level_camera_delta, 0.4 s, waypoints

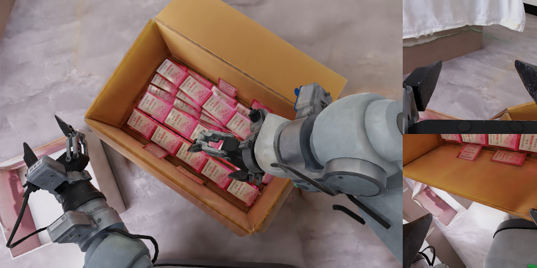R -32 568 -1, -61 79 -10, 73 50 -48, 101. L -351 542 60, -63 25 73, 76 -1 65, 78. Camera 871, -8 99 10, 100 8 0

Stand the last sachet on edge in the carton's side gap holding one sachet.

done
